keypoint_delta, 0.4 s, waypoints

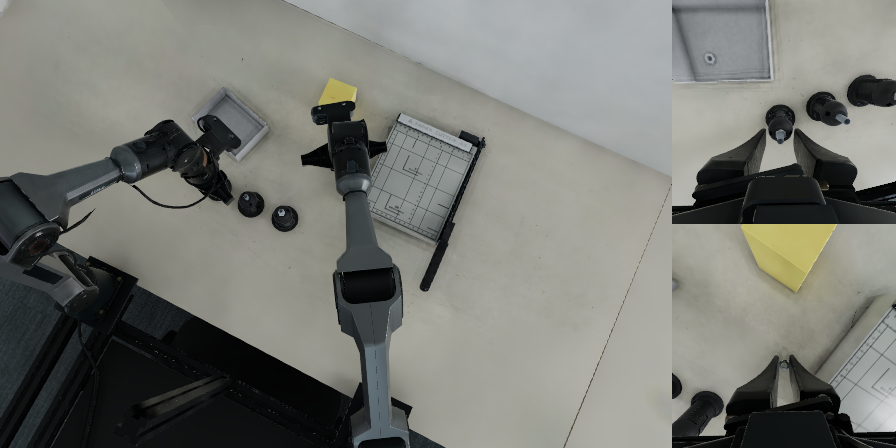R 14 1058 341, -1 99 15, 99 -1 16, 11. L -246 1031 292, 3 100 3, 69 0 -72, 34. Camera 1101, 0 98 19, 100 0 0

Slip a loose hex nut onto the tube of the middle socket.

R500500500511500502489500498 L488464503506500497497501501
